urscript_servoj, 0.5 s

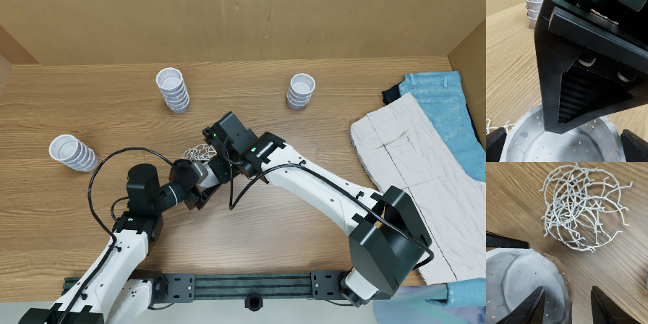R joints 44 107 79 -36 -11 9, 303 82 124, 17 43 -89, 63 -74 -24, 31. L joints -5 69 18 18 44 24, 278 109 131, 54 -74 -40, -81 -59 1, 76. Camera 75 32 801, 33 -2 -94, -2 -100 1
servoj([0.7723, 1.8751, 1.3829, -0.6211, -0.1961, 0.1538]) # right
rq_move(168) # right
servoj([-0.0855, 1.2122, 0.3127, 0.3152, 0.7662, 0.4151]) # left
rq_move(43) # left

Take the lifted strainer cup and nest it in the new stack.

servoj([0.7725, 1.8750, 1.3845, -0.6218, -0.2014, 0.1543]) # right
rq_move(255) # right
servoj([-0.0858, 1.2121, 0.3129, 0.3112, 0.7640, 0.4152]) # left
rq_move(88) # left
